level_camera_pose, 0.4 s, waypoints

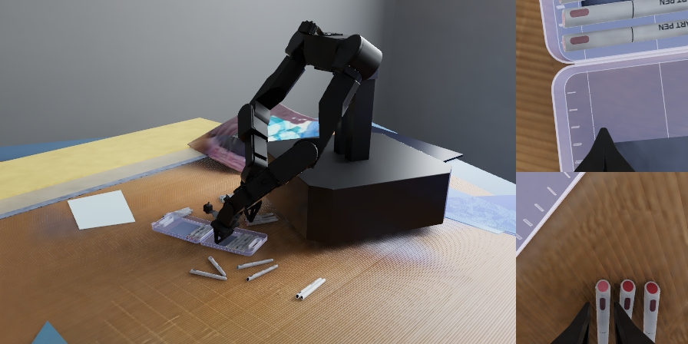R -31 849 1794, 0 100 0, -34 0 94, 19. L -149 866 1635, -39 90 18, 53 6 85, 0. Camera 881, 0 34 94, 100 0 0
R492712699500600500466500594019 L463716659461590518553506585000

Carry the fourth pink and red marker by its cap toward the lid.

R499717701501600501466500594018 L464718659463591518553505585000
